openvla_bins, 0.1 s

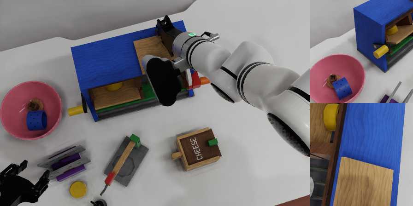R 11 -162 850, -35 -37 86, -35 -80 -49, 0. L -247 140 767, 26 -37 89, 92 37 -11, 47. Camera 947, 0 -29 -96

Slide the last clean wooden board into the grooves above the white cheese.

129 132 127 128 128 128 0 128 128 128 128 128 128 193
